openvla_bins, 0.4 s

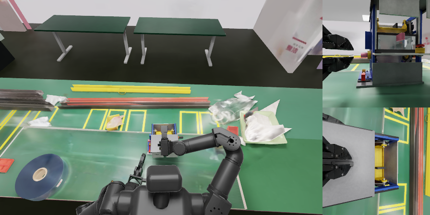R 27 266 1102, -2 17 98, 100 -2 2, 12. L -142 395 1243, 25 -73 64, -1 66 75, 18. Camera 1324, 1 -64 -77

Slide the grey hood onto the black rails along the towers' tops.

128 122 133 128 128 128 0 128 128 128 128 128 128 44
